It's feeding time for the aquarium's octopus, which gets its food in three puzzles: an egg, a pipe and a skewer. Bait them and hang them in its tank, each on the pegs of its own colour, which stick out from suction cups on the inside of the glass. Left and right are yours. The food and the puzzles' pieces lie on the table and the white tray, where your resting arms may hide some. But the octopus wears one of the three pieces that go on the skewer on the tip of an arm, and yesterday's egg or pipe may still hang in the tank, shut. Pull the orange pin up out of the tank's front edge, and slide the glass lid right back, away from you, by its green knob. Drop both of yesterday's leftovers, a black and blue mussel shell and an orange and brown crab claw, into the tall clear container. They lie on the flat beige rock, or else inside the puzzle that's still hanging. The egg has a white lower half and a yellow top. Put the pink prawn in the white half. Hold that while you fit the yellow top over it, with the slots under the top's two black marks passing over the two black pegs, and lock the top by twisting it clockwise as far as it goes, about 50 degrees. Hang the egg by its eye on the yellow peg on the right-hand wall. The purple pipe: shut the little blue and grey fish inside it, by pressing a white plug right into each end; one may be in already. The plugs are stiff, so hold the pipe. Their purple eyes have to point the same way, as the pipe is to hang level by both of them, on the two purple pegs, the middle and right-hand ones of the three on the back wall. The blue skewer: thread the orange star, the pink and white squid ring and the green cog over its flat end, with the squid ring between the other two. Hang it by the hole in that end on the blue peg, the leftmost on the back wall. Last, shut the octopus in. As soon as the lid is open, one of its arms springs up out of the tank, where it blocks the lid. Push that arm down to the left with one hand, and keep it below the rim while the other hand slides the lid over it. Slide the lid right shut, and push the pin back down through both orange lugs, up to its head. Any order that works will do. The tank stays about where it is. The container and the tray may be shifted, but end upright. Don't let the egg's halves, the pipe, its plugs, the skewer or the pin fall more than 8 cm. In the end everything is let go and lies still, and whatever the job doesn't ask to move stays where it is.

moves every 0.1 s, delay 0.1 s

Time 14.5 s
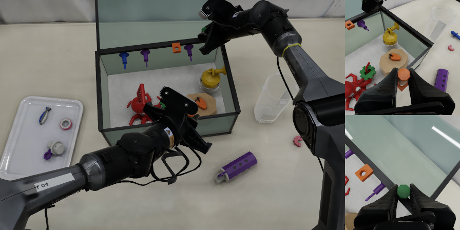C567 R515676387447575540560500580018 L506669323544565561580502440017

L500513501
L500511501
L500511501500499500490
L500512502
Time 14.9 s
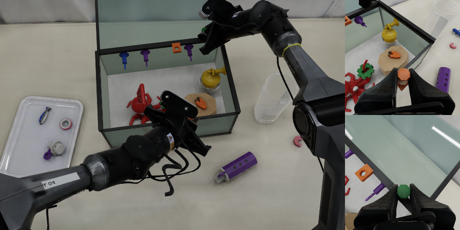C567 R515676387447575540560500580018 L506673323544565561580502440017

L500513502
L501512501
L501509501
L501506501
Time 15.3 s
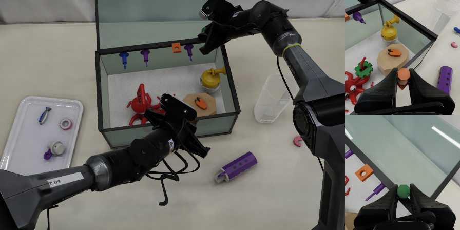C567 R515676387447575540560500580018 L506676323545565561580501440017

L502504501
L502504501
L501504501
L501503501
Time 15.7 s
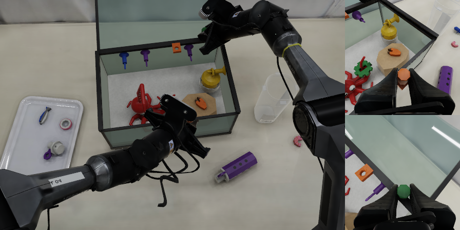C567 R515676387447575540560500580018 L506676323545565561580501440017

L501501501
L501501501
R500500500500499500525 L501501501501500501526
R500500500500499500525 L501501501501500500526
R501501499500500500519 L501500501501500500520
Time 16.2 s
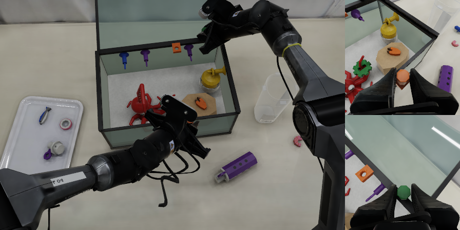C567 R514675387446574540560500580031 L507677323544566561580501440030

R504506497 L499497503
R505508498 L499496503
R505506499 L498497502
R505504499 L498497502
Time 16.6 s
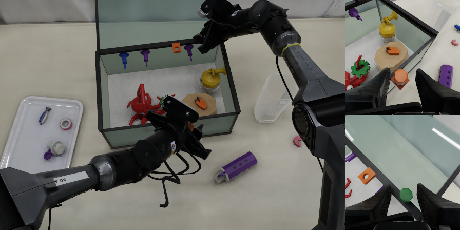C567 R514675387446574540560501580042 L507678323544566560580502440042

R504503500 L498498502
R503501501 L499498502
R511487493 L490488492500499500500
R520475485 L482479482
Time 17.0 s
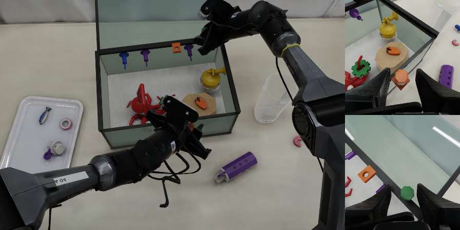C567 R514676386446575539560501580042 L507677323544566561580502440042

R517479476497501497500 L468481485498494501500
R510489470493503495500 L460491492496490502500
R504500468490504493500 L458498498495488502500
R497509465487504492493 L456501503495487502500
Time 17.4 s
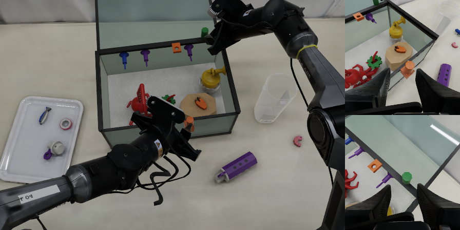C567 R520669380450577539562501578042 L498670320540566564584502445042

R493512463487503492493 L455502506494485502500
R491513463488503492500 L456502507494485502500
R491514462488504491500 L456503507493485503500
R492515462488505490500 L455504506492485502500
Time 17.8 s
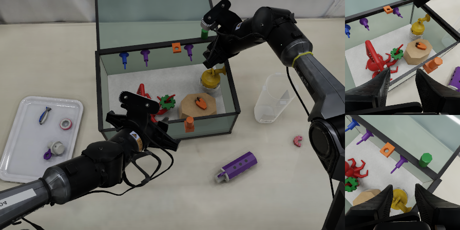C567 R519672368459586531566504575035 L484668323528569567592500461042

R493514464489505490500 L459504505492486502500
R494516464489505490500 L459504505492486502500
R494517463490506489500 L458504506491486502500
R495517465491506490500 L463502507492488501500
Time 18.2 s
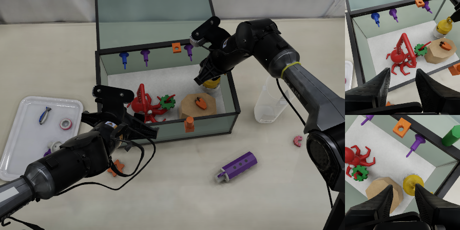C567 R517676357470593523571505571035 L469669325514575565598501478042

R495518465491506489500 L464502508492488501500
R496519464491506488500 L463501509491488501500
R496518464492506488500 L463501509491489501500
R498512476495504492500 L463505509490490501500
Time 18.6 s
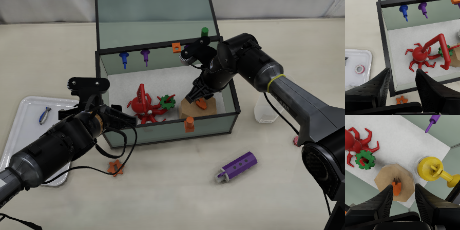C567 R515682345483597516576503565035 L455669328502581558600503493042

R500506488497502496500 L463509509489492502500
R501502495 L462512510488493503500
R502501497 L476510506491496502500
R502501498 L478514507490498502500
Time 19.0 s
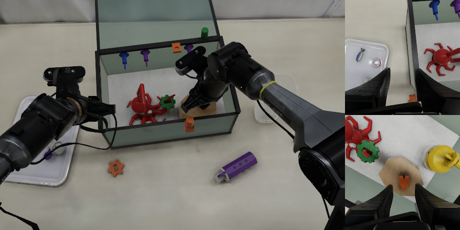C567 R514684341487598514577501563035 L441671330494587548600505504042

R503501498 L475518509488500503500
R502501498 L469521511486501504500
R502501499 L468525510485503503500
L469527510484505502500
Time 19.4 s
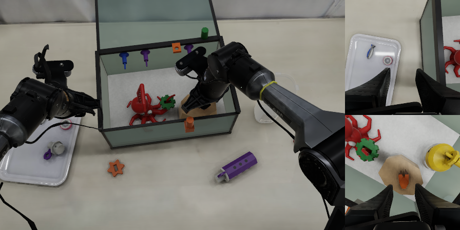C567 R515684341488598513577501564035 L431676333489593536599510504042

L471526510485506501500
L472527510485507500500
L472528510486509500500
L474527509487509499500
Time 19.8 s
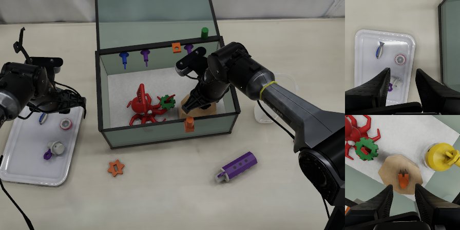C567 R515684341489599513577501564035 L420684336488597520599513496042

L474528509487510498500
L475528509488511497500
L477526508489511496500
L486519505493508496500
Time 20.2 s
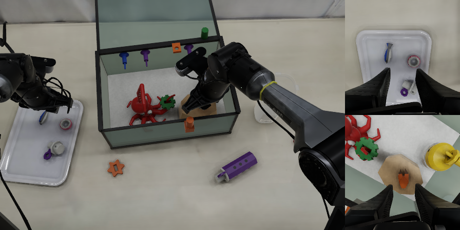C567 R515684341489599513577501564035 L410692339491599507598510484042

L489516504494506496500
L491515504495506496500
L491515504496506496500
L492513503496505497500
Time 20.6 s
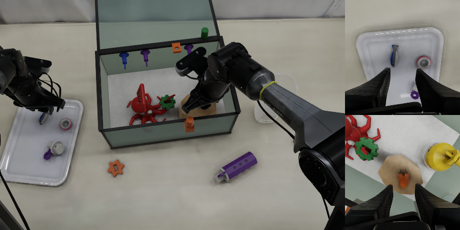C567 R515684341489599513577501564035 L405697340494600500597506476042

L494511503497504497500
L495510503497503497500
L496510502498503497500
L496510502498503497500
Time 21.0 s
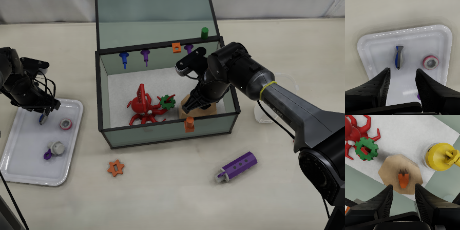C567 R515684341489599513577501564035 L402700341495600497596504471042

L497509502498503497500
L498508502498502497500
L500506501
L502505501
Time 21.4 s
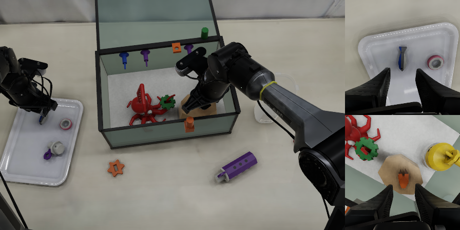C567 R515684341489599513577501564035 L400701341497600495595502468042

L503504500
L503504501
L503504500
L503504500
L502503500
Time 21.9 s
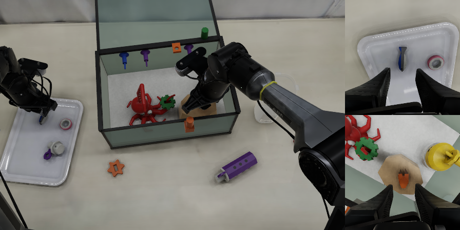C567 R515684341489599513577501564035 L400702341497600495595501468042

L501502500
hold
hold
hold
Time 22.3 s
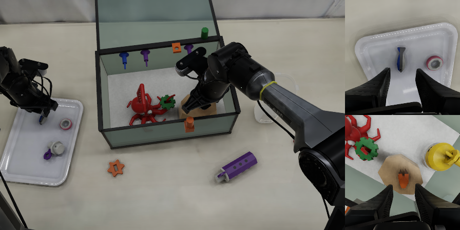C567 R515684341489599513577501564035 L400702341499600494595500468042

R498509502 L497508500502499499500
R497518503 L495515499504498498500
R496524505 L496523499504499498500
R496528506 L498528498
R496525506 L500525499
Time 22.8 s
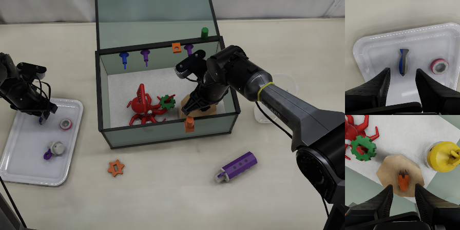C567 R515688341489599512577501564035 L399707341500600498595499470042

R496520506 L501520499
R497513505 L500511499
R497508504 L500505499
R498506503 L501502499
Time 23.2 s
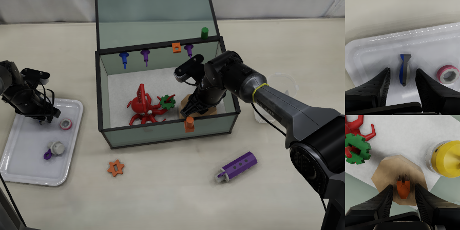C567 R514693341489599512577501563035 L399713341501600498595499469042

R498506503 L501502498
R498506503 L501502498
R498506503 L501501498
R499505502500499500464 L501501499500500500460
R499503501500499500464 L501501499499500500460
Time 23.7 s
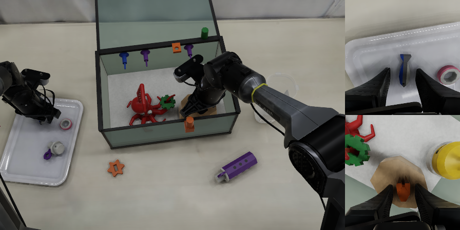C567 R514694342489599513577501563028 L399713341501600498595499469034

R500502500500499500480 L501500499499500500473
R500502500500500500481 L501500499499500500484
R500502500500500500481 L500500499500500500484
R500502500500500500481 L500500500500500500484
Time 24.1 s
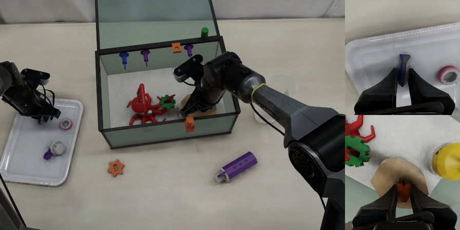C567 R514694342488598513577501563020 L399713341501600499595499470017

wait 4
R500492499 L500490499
R500481499 L500480499
R500472499 L500472499
R500464500 L500465501
R500468500 L499472504
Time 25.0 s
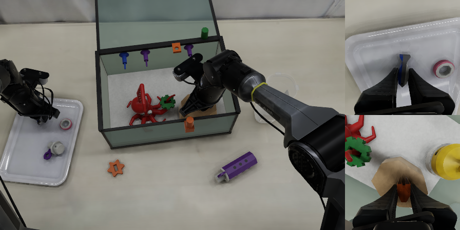C567 R514692342489599512577501564020 L400709339501600497595498469017

R500475500 L498481505
R500482500 L498488505
R500484501 L497491505
R499484501 L497491505
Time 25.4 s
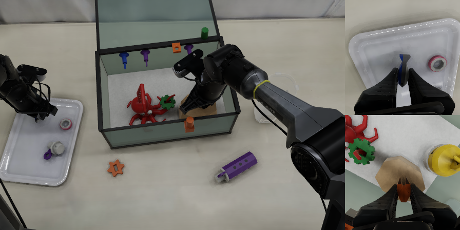C567 R514688342489599511577501564020 L400706339502600496595497469017

R499484501 L497491505
R499487501 L498492505
R500492500 L498494503
R500497500 L499497501
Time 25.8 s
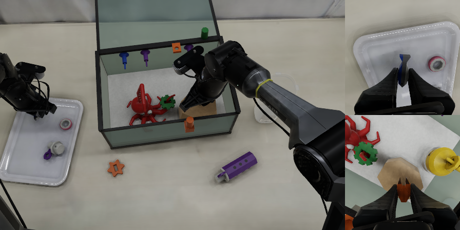C567 R514685342488599513577501564020 L399704341501600498595498469017

hold
hold
hold
R515484499502503500490
R530469498504507501490
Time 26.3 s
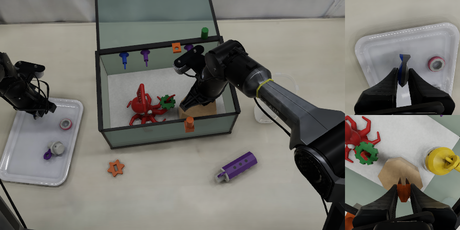C567 R514684342488598513577501564020 L399703341501600499595498470017

R546463498505511501490
R556466498505514501490
R555479497503515500490
R550488497501515500490
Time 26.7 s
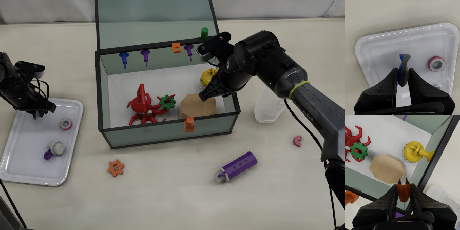C567 R527671343488597521584498555020 L399703341501600499595498470017

R545494497500514500490
R545499497499514500490
R545502497499514500490
R542504498499514500490
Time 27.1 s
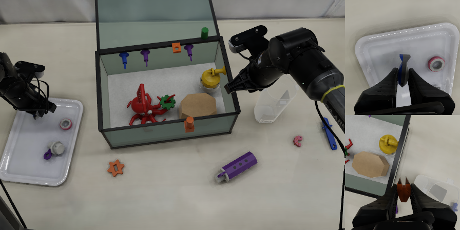C567 R542667343491596525591498541020 L399703341501600499595498470017

R530505498499510500490
R524507499499509501490
R521508500499508501490
R520509500499508501490
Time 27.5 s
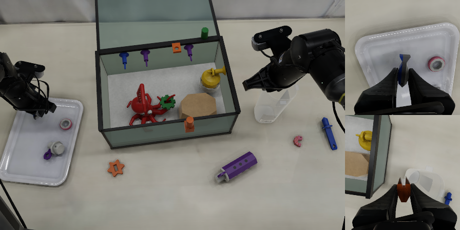C567 R553668343494597524595498530020 L399703341501600499595498470017

R517508501500507501490
R513507501500506501490
R511506501500505501490
R509506501501505501490
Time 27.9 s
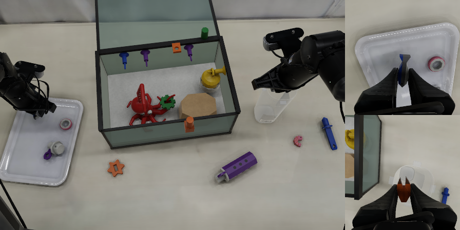C567 R558669343496597523597499523020 L399703341501600499595498470017

R509506501501504501490
R509506501500504501490
R509505502500504501490
R506505501500503501490
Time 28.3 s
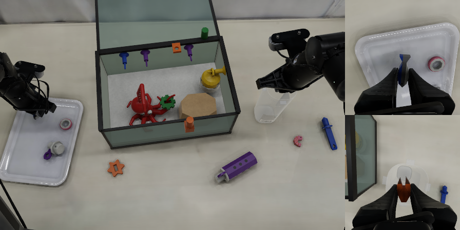C567 R561670343497597523598499520020 L399703341501600499595498470017

R503504501
R501504501
R501504501
R501504501
R500504501
R500504501
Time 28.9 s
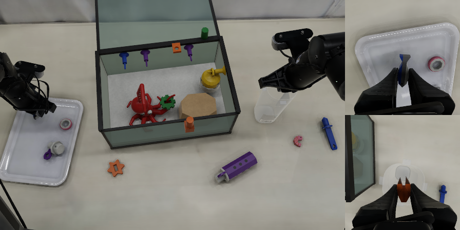C567 R562670343497597523598499518020 L399703341501600499595498470017

R500504501
R500503500
R500502500
hold
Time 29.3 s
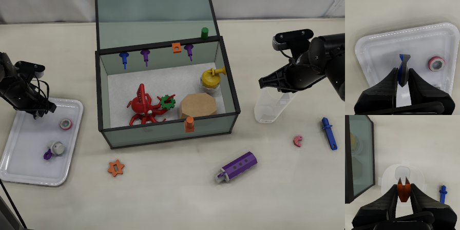C567 R562671343497597524598499518020 L399703341501600499595498470017

hold
hold
R500501500500500500522
R500501500500500500522
R500501500500500500517
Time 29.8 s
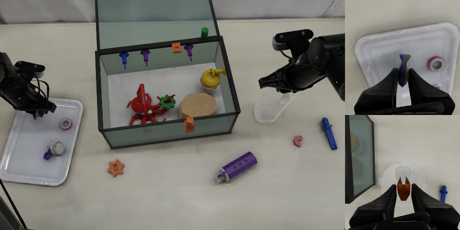C567 R562671343496597524598499518031 L399703341501600499595498470017

hold
hold
hold
hold
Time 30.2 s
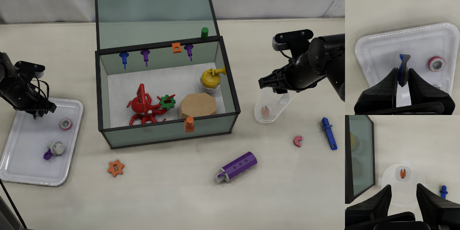C567 R562671343496597524598499518041 L399703341501600499595499470017

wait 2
R496493494500495498500
R493486487500491496500
R489488481500485493505
R486491476499480490505
R486496475499477489506
R486498475499476489500
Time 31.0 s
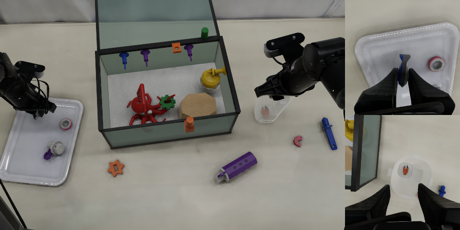C567 R558669339498597524595494531046 L399703341501600499595499470017

R487499476499476489505
R487500477499476489500
R488501478499476489505
R488502479499476489500
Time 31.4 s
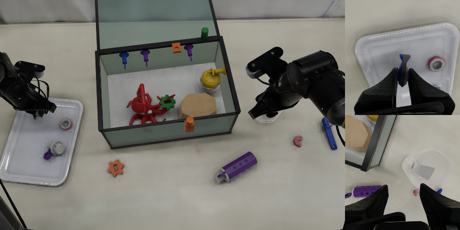C567 R553670331502597523583485554052 L399703341501600499595499470017

R488505480498476489505
R489507481498476489500
R489509482498476489500
R489510483497476490500
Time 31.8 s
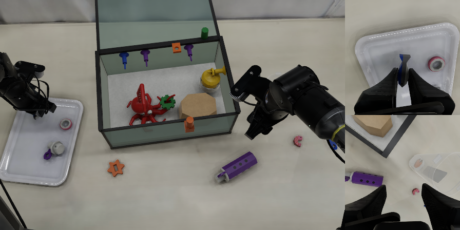C567 R549674324507598520564480574057 L399703341501600499595499470017

R489512484497476491500
R489513485497476491500
R489515486497476491500
R488517487496476491500
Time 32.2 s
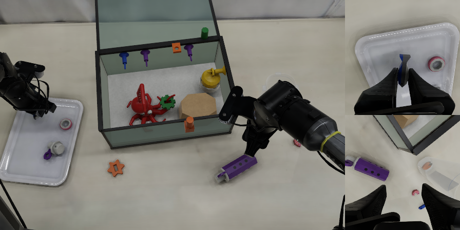C567 R546678318511598519542478588058 L399703341501600499595499470017

R488519487495476491500
R489520486495476491500
R489520486495475491500
R489519486495475491500
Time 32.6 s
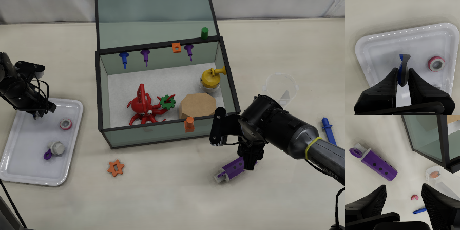C567 R542685313515597516517481597058 L399703341501600499595499470017

R489519486495475491500
R489519486494476491500
R489520486494476491500
R490520485494476491500
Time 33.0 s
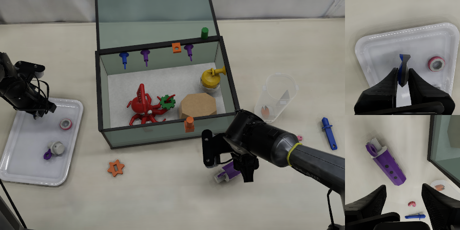C567 R538692308520597514491487599058 L399703341501600499595499470017

R491519486495477492500
R492516488495479493500
R493513491496482494500
R496508494498488496500
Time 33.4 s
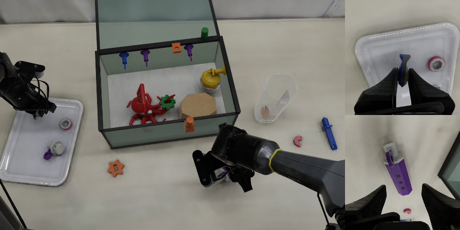C567 R535698303524596513469495595058 L399703341501600499595499470017

R497506495498490496500
R498506495498490496500
R497506495498490496500
R497506495498490497500
